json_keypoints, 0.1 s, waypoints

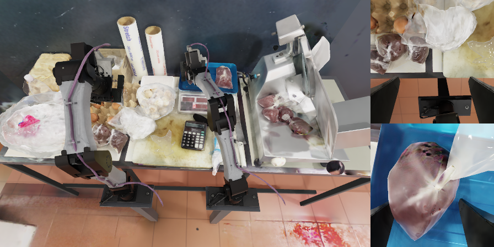R 622 -44 117, 80 7 -60, 10 -99 1, 80. L 276 270 313, 49 -1 -87, -3 -100 0, 87. Camera -188 -46 892, 54 3 -84, 3 -100 -2
{"right": {"points": [526.7, -53.0, 188.4, 617.4, 5.6, 116.1, 627.5, -93.8, 117.2]}, "left": {"points": [217.3, 272.1, 418.0, 274.2, 216.9, 313.3, 277.5, 323.8, 313.3]}}

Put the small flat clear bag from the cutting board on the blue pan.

{"right": {"points": [500.8, -56.0, 238.3, 592.9, 4.3, 169.1, 604.0, -95.3, 169.7]}, "left": {"points": [217.3, 272.1, 418.1, 274.3, 216.9, 313.4, 277.5, 323.8, 313.4]}}
